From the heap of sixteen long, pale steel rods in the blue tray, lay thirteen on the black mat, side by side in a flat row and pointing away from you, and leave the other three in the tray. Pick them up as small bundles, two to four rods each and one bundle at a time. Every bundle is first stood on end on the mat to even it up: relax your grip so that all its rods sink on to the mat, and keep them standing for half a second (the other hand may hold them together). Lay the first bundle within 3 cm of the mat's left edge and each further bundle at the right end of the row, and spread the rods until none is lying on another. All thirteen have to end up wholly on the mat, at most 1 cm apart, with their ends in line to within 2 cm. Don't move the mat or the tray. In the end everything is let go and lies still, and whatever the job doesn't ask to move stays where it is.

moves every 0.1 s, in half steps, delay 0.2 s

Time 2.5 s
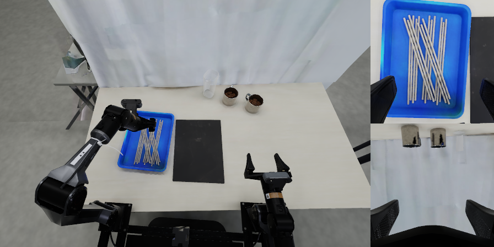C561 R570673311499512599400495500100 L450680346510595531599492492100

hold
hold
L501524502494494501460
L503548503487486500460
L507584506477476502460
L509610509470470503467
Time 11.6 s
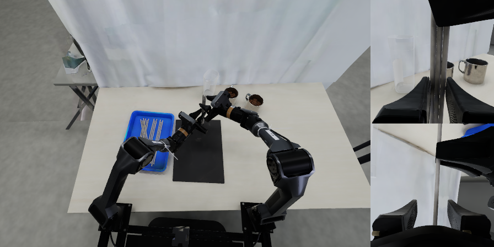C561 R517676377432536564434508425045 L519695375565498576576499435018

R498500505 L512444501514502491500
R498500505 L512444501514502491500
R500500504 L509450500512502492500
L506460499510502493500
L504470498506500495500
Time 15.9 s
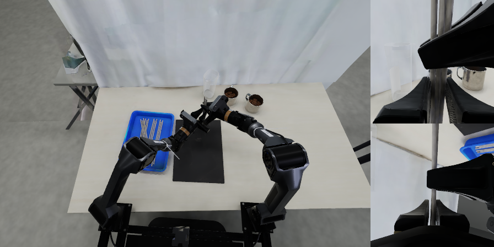C561 R516684377432536564434508425009 L521693376566493575575500434017

R497472497 L499482498500500500494
R497468499 L499478498502500499494
R498474501 L497480499501500497504
R496478502 L497480499
R496484502 L497480499
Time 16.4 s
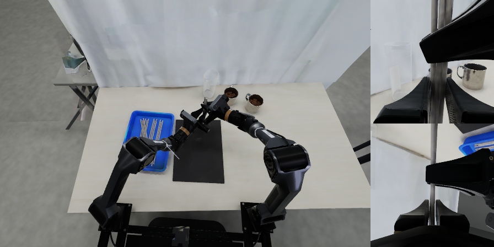C561 R517682377432537564434507425009 L521693376566494575575500434017

R496484502 L499480498
R497484503 L499480498
R497484503 L499480498
R499488503 L499480498
R498494501 L499482498
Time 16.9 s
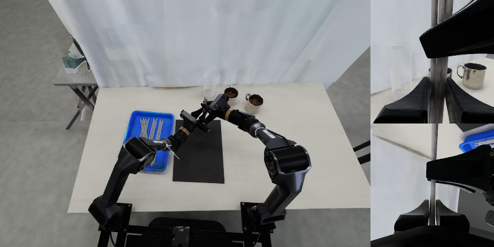C561 R517681377432536564434507425009 L521693376566494575575500434017

L500484500
L500486500
L500488500
L500490500
L500492500
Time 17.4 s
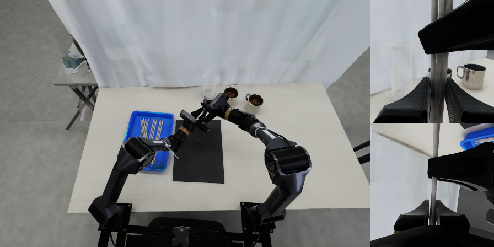C561 R516680377432536564434508425009 L521692376566494575575500434017

L500492500
L500494500
L500494500
L500496500
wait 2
R504498498500500500535 L500496500
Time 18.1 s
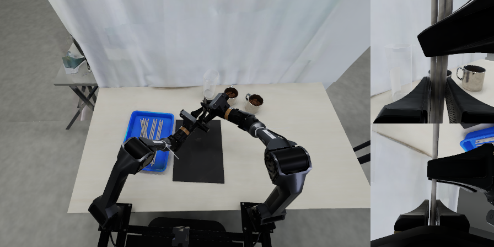C561 R516680377432536564434508425009 L521692376566493575575500434017

R506494495500500500535 L500494500
R523482478500500500521 L500488500502500499500
R540472462 L500484500
R552472451 L500472500504500498500
R553474447 L500462500505500496500
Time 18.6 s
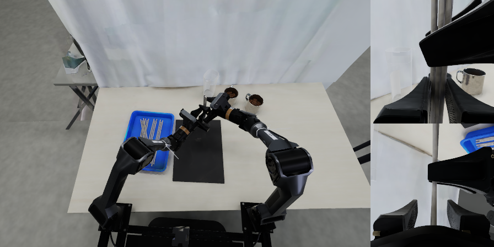C561 R519677375433536565433509426044 L521689376566491575575500434017

R538482454 L498464496487500510500
R526490461 L496470495468500526500
R512498474 L486496489449498532500
R503502483 L476522480438498533500
R499502487 L467550471433496531500
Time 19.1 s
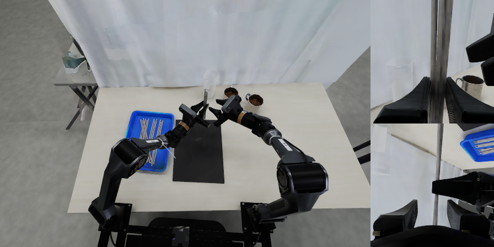C561 R528673368434536566433510427044 L520678375566501575575499434017

R497502488 L461562468429494528500
R498502490 L456566463431490527500
R497502493 L454564462432488525500
R498500496 L452562463435486526500
L452556463434482524500
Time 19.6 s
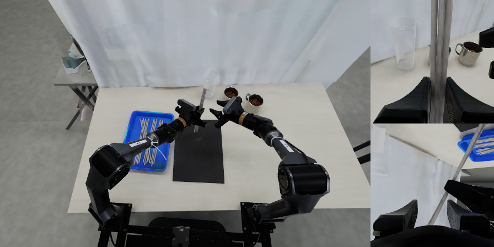C561 R528673367433536565433509426044 L514683369560539569578487439017

L449554462437480525500
L448556460437480527500
L445564457438478529500
L443568454438478529500
L442582450439476530500
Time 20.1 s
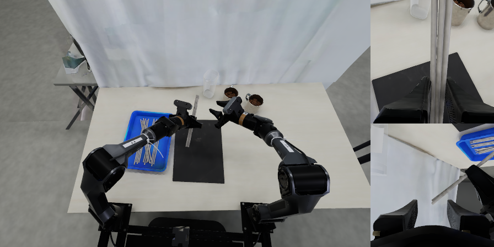C561 R528673367432536564434508426044 L505692362544573553588478457017

L440594446438474533500
L436602444439472535500
L436604442440472537500
L439608444442474536500
L443612447444476537500
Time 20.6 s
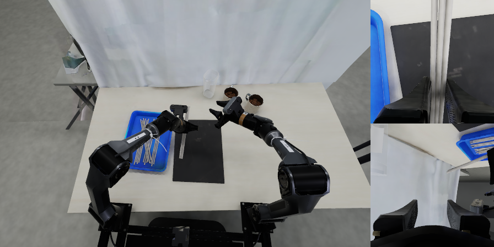C561 R528673367432536564434508426044 L494707353520595525597484483017

L457600460456486529500
L470586470466492522500
L481562478476496515500
L486544480481498511500
L486528480485498509500
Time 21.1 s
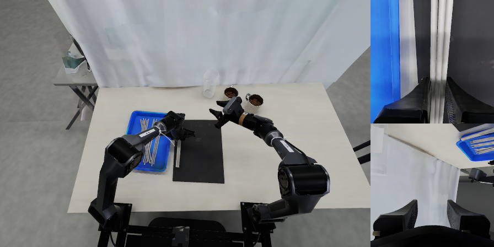C561 R528673367432536564434508426044 L488723349504600506600496494017

L486520480485498509500
L485516478486498509500
L485516478486498509500
L485516478486498509500
L485516478486498509500
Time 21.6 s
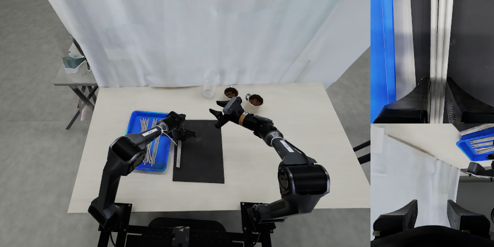C561 R528673367432536564434508426044 L489725349503600505600497494017

L486514480488498508500
L492508488493498503500
L496502495
L499500498
hold
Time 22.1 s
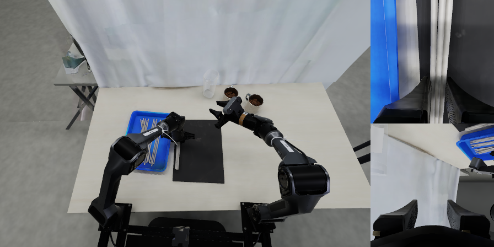C561 R528673367432536564434508426044 L487727347500600499600500495017

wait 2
L498508496498500501500
L496516495497500503500
L496518495
L496516495
L498510496498502501514
L499508498
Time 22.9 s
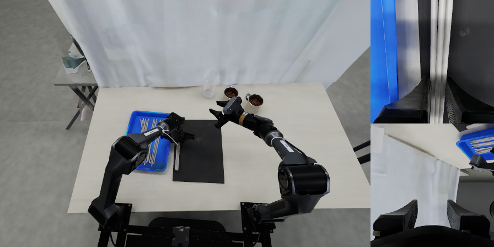C561 R528673367432536564434508425044 L486729346499600497600501496017

L499506498498502501496
L499506498498502501490
L497488499504500498494
L499472498507502497500
L494444501514500491513
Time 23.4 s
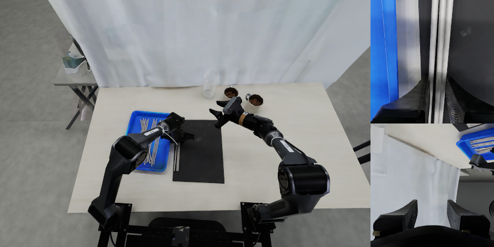C561 R528673367432536564434508425044 L486729346499600497600501496019

L489420501519500489513
L461426507517496490507
L436440514513490494500
L411466517506486499500
L400482518502486504500
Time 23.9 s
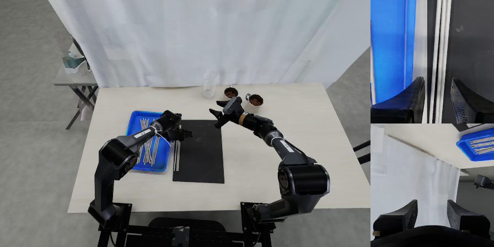C561 R528673367432536564434508425044 L482715346505600505600495499031

L393494517500484504500
L390498516498484505500
L385504514495482504500
L385510514494482505500
L393528512492482506500
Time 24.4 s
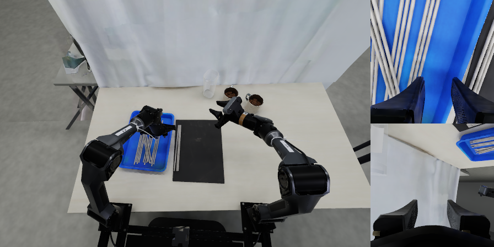C561 R528673367432536564434508425044 L461713350502600504599497514031

L404544507492484506500
L436556501491490504500
L463564497493496503500
L484554499
L493542499499502503500
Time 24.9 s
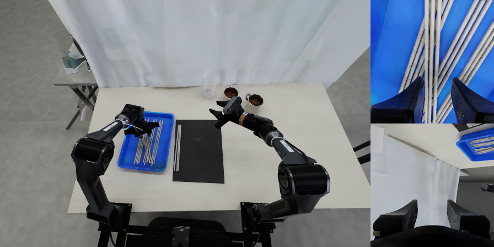C561 R528673367432536564434508425044 L444719352500600498596500527031

L497526497
L497516497
L497512497
L498512496
L497512495
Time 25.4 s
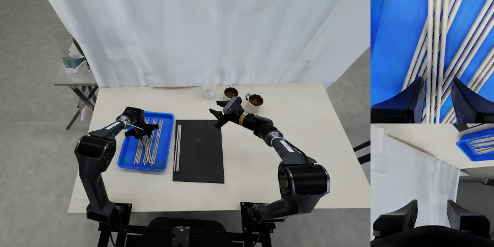C561 R528673367432536564434508425044 L443723352500600498596501527031

L497512495
L497510497
L497506499
hold
hold
hold
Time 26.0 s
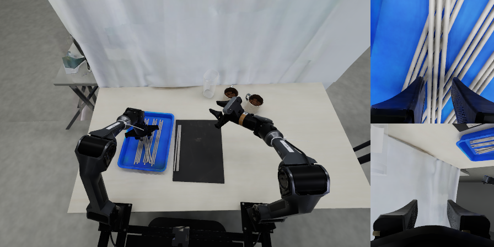C561 R528673367432536564434508425044 L443724352499600498596501526031

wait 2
L498506501500502500500
L498512501
L498512501
L500514500
L500514500
L500512500
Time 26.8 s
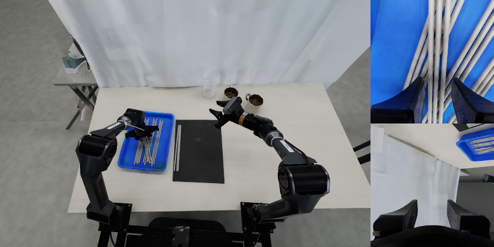C561 R528673367432536564434508425044 L443726352499600498597501525031

L500512500
L501514502
L501512502
L500514500
L500516500
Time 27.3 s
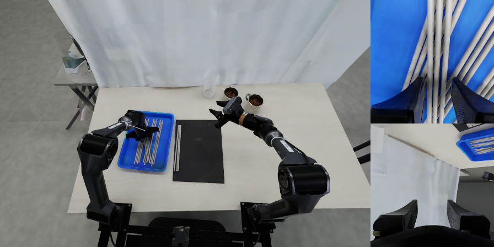C561 R528673367432536564434508425044 L443729352499600498597501525031

L500500500
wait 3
L500502500500500500494
L500504500500500500494
L499504498500500500488
L497502499498498501488
L499502498498498501488
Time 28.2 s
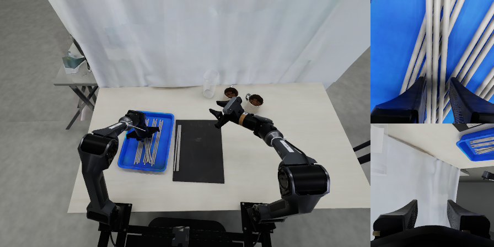C561 R528673367432536564434508425044 L443729352499600499597501524022

L499502498498498501490
L499502498498500501494
L499502498498500501494
L499502498498500501494
L499502498500500500504
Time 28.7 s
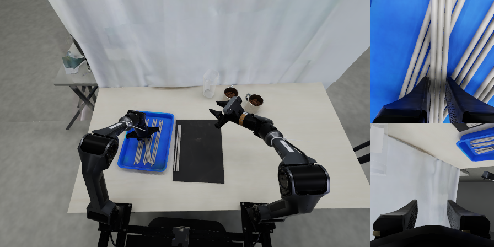C561 R528673367432536564434508425044 L443729352499600499597501524018

hold
L498478492496500500500
L495452485492500502500
L503410505510502498500
L512368530529504491500
L523340549553510486500
L528330551566516485500
L538342544571520482500
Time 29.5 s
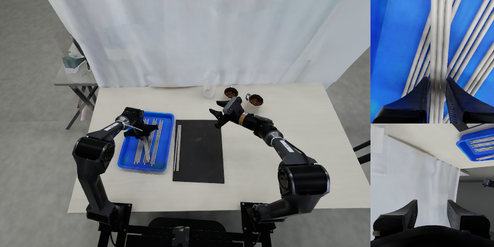C561 R528673367432536564434508425044 L443718352500600502597499524018

L550360541572526484500
L564376539572530484500
R501500502 L575386538572532484500
L583392536572532484500
L589392536572532484500
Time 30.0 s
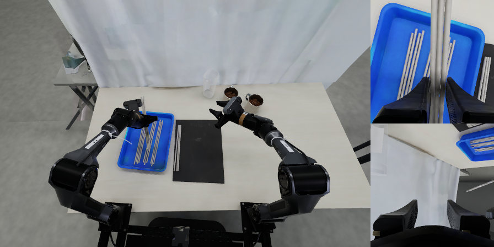C561 R528673367432536564434508425044 L451693360514588545599483503018

L594396531572532484500
R499500503 L595398529571530482500
L593400525571528482500
L592400523571526482500
L598402521572526480500
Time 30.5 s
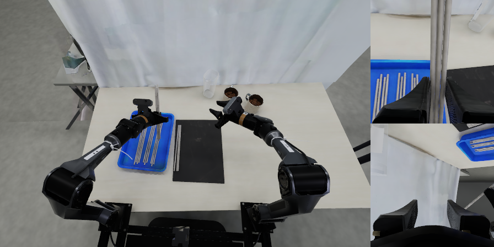C561 R528673367432536564434508426044 L469682365532563570595482473018

L601408519571526478500
R499498503 L602420516571524476500
L603424512569524477500
L604434511569522477500
R500502500500498500500 L607442512566520476500
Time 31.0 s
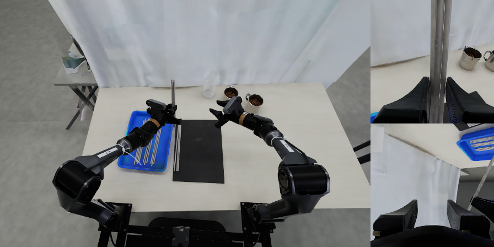C561 R528672367432535564434509426044 L486674369550531581587487452018

L613456516563518473500
L618462518559516470500
R484500514 L615490520548514475500
R469498528 L607512521539512480500
R451506542 L571522516525506488500
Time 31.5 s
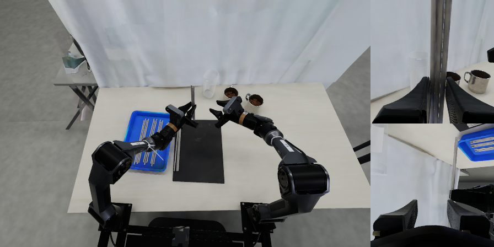C561 R528673367432536564434509425044 L509678373563499578578496437018

R440512552 L539522508513502494500
R449518548 L517502503507500497500
R462520537 L509482505506500495500
R480512523 L506462504509500491500
R490504511 L506452504511500490500
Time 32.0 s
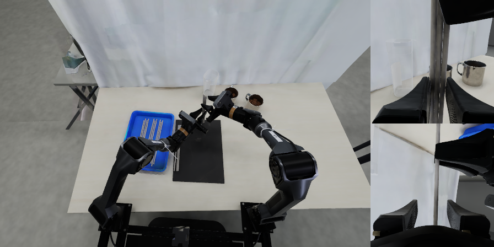C561 R518675375431535563435508424044 L520694375566497575575500434018

R495500504 L506446504511500490500
L506444504511498490500
L506444504511498490500
L506444504510500489500
L505450502511500490500
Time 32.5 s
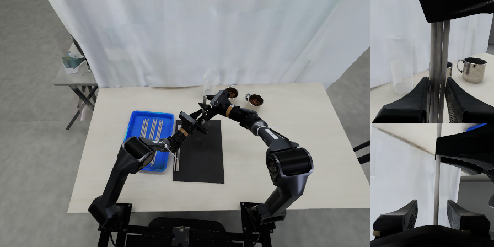C561 R516676377431536563435508425044 L520696375566497575575500434018

L503458501509500491500
L500472500506500495500
L500484500
L500494500
hold
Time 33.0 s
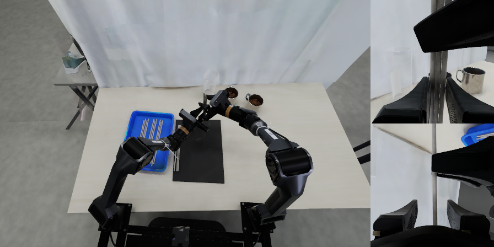C561 R516676378432536564434508425044 L521690375566492574575500433018

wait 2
R500518500500500500494 L500516500498500501500
R500534500500500500494 L500532500495500503500
R502548499500500500488 L500540500494500505500
R500552496498500501488 L500546500494500505500
R497534493499498503488 L500538500494498505500
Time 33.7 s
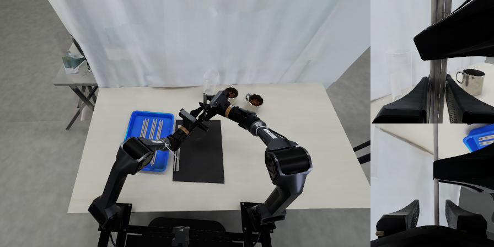C561 R517679378433536565434509426036 L521690375566491574575500433018

R497516493499498503488 L500528500
R495504494501498502488 L498520501
R495502494501498502490 L498518501
R497504493499498503494 L498518501
R500502496 L498518501
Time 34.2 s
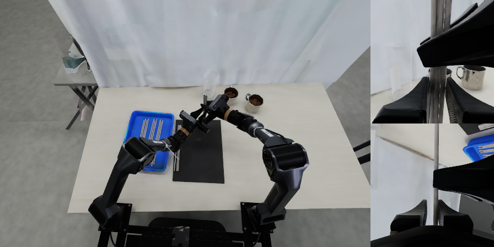C561 R517684378433536565433510426012 L521693375566493575575499434018

L500514500
L500510500
L500504500
hold
hold
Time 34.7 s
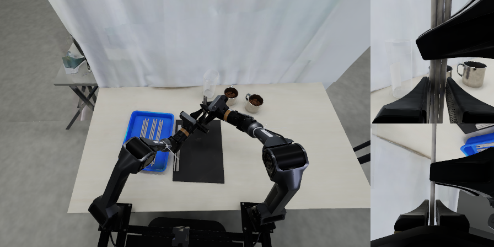C561 R516684377432535564434509425009 L521695375566495575575500434018

hold
L500502500500500500514
L500502500500500500506
L501504502
L502506504
L502508504
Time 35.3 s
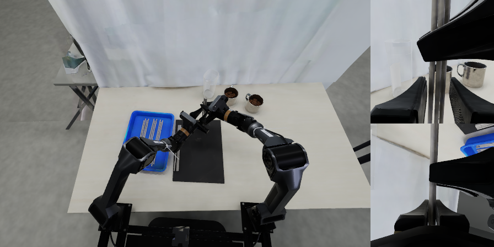C561 R516684377432535564434509425009 L521695375566494575575500434026

L502512504
L501516502
L498518501
L497516499
L497516499
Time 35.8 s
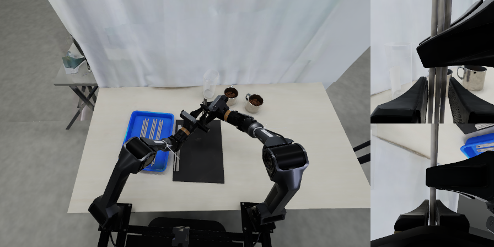C561 R516684377432535564434509425009 L521693376566493575575500434024

L497516497497500503494
L497516497497500503494
L497512497499500503488
L497510497498500501489
R497488497 L497500497498500501490
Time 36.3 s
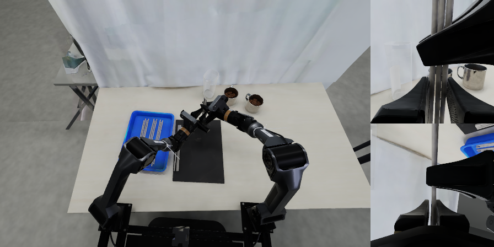C561 R516684377432535564434509425009 L521694376566493575575500434017

R496476495 L497488497500500500494
R497472497 L497484499502500499494
R497468499 L497480499502500499494
R497474503 L497482499502500499504
R497478503 L497482499
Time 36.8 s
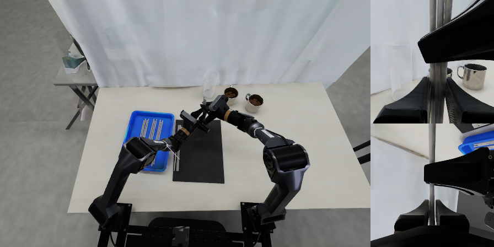C561 R516683376432536563434507425009 L521694376566493575575500434017

R498482505 L499482498
R500482504 L499482498
R500484504 L497482499
R498482505 L500484500
R500486504 L500484500
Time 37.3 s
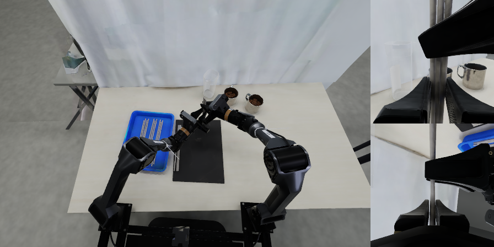C561 R516682376432536564434507425009 L521694376566494575575500434017

R500490504 L500488500
R501494502 L500492500
L500496500
hold
hold
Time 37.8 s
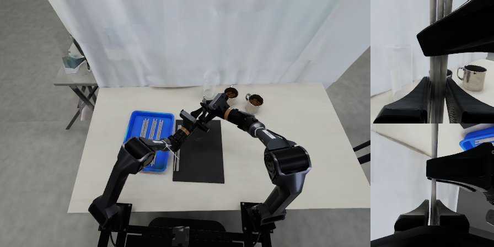C561 R516680377432536564434509425009 L521692376566493575575500434017

hold
R504496498500500500535 L500496500
R506492495500500500535 L500494500
R521482479500500500521 L500484500503502497500
R539474464 L500478500
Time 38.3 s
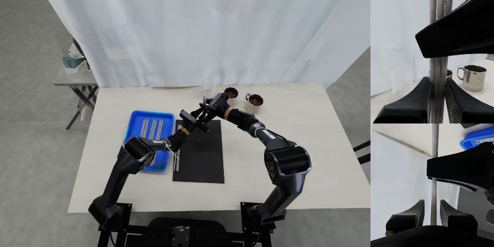C561 R516679377432536564434509426032 L521692376566493575575500434017

R552478451 L500464500505500496500
R554484444 L499452498506500495500
R539494451496494502500 L497454497488500508500
R527500459496494502500 L496460495468500521500
R512506473496496502500 L488488488450500530500
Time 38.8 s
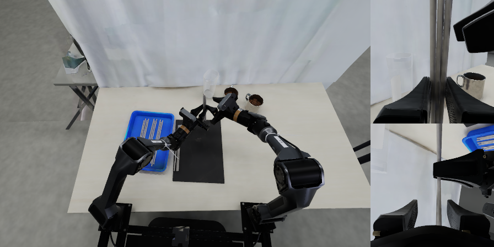C561 R526672370434535566433511427043 L521684376566490575575500434017

R502510481496496502500 L482510480441500530500
R499510487495496504500 L473534471437496525500
R499512487495496504500 L467546467433494522500
R497512488495496503500 L465550463433492522500
R497514488 L463548462432488520500
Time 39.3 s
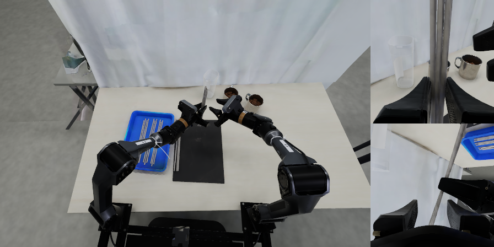C561 R527671368433534566433511426043 L518681372564524573576493436017

R498510490 L463544462437486520500
R499508494 L463538464439484520500
R499504498 L463540462441482521500
L462544460439478521500
L458552458440476523500
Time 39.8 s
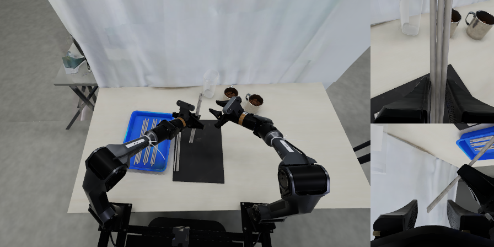C561 R527672367432535564434509425043 L510691364551563559583480449017

L456556457441476525500
L453572456443474529500
L450584450442474531500
L446592450443472535500
L445596448444472537500
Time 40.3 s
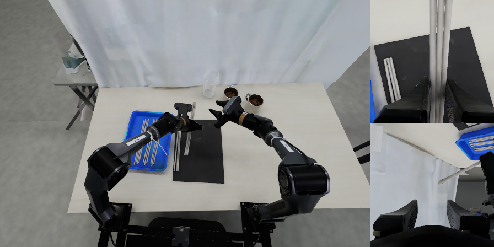C561 R527672367432535564434509425043 L503699355532588536593478471017

L448602454447474538500
L451606456451476536500
L462594469461482529500
L473580480473488522500
L482556489483494515500
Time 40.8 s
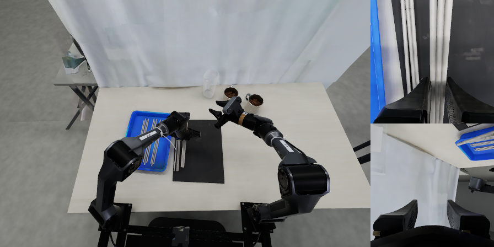C561 R527673367432535564434508425043 L495718346508599508599493491017

L488538492487496510500
L490524493491496509500
L489516494492496506500
L487512491492496506500
L487510491492496506500
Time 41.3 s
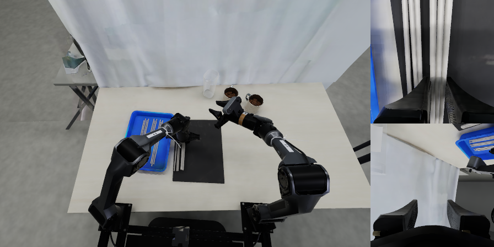C561 R527673367432535564434508425043 L494726346502600502600498494017

L487510491492498506500
L487510491492498506500
L490510492492498506500
L493506494495498504500
L498502496
hold
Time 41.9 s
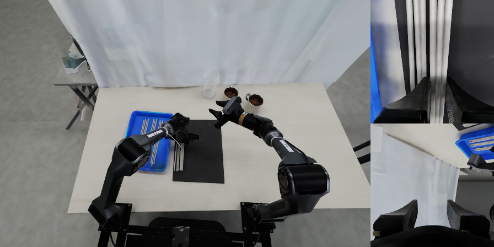C561 R527673367432535564434508425043 L492727345499600498600501494017

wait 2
L499506498498500501500
L498512496
L498512496
L499508498
L501506497
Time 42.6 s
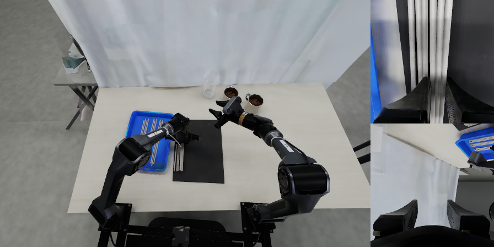C561 R527673367432535564434508425043 L492728344499600498600501495017

L501504497
L501504497
L501504497
hold
hold
L499504498
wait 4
L500502500498500501514
hold
